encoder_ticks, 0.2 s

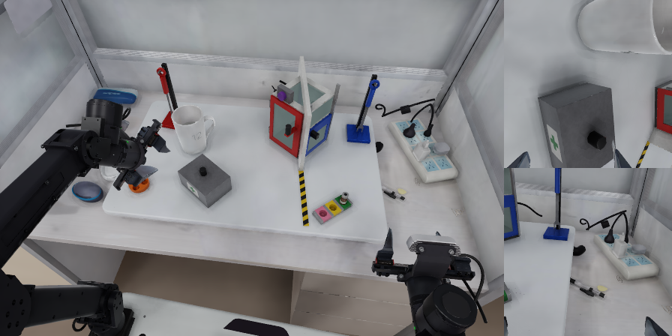R joints 6 1 0 -3 5 -6, 243 -293 102, 100 2 -9, 3 -99 10, 88. L joints 4 68 59 -42 16 -56, 326 276 138, 58 -24 -78, 61 -50 61, 53. Camera -110 -37 710, 61 13 -78, 18 -98 -2
2119,2061,2053,2015,2104,1982,88,2093,2822,2718,1570,2234,1415,53

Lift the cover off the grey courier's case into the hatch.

2119,2061,2053,2015,2104,1982,88,2074,2827,2709,1589,2229,1534,54
